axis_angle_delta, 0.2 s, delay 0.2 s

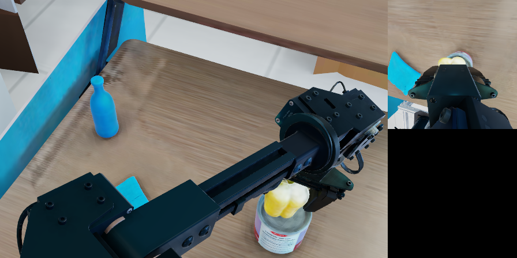R 327 -90 93, 1 24 -97, 18 -96 -23, 44. Camera 7 -127 572, 57 29 -77, 45 -89 0

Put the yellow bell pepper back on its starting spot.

position: 6.3 4.6 0.7; rotation: -0.07 -0.14 -0.99 10.0; gripper: 3.0
